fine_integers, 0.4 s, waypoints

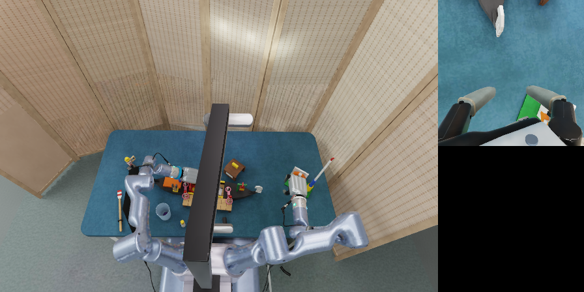R 346 -372 213, 29 26 -92, 95 -20 24, 37, tips 3 70 132, 5 129 139, -7 87 84, -25 86 81, -44 91 80. L 439 120 45, 22 15 -96, -7 -98 -17, 8, tips -1 77 133, 1 111 140, 11 83 87, 29 83 82, 48 89 80. Camera -164 -31 1333, 55 0 -83, 2 -100 2
34630,-37192,21329,-23415,-19734,-6249,3702,309,6960,13211,505,12902,13934,-690,8678,8373,-2514,8630,8084,-4429,9084,8016,43924,12044,4463,-29564,1357,-3157,761,-73,7675,13304,113,11055,13961,1112,8285,8692,2897,8347,8226,4776,8947,8002

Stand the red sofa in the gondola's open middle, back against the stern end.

30397,-34757,24719,-21666,-21720,-8105,3953,304,7037,13196,505,12902,13934,-690,8678,8372,-2514,8630,8084,-4429,9084,8015,43927,12035,4469,-29568,1349,-3155,0,-70,7656,13312,113,11032,13950,1113,8285,8692,2896,8347,8226,4776,8948,8001
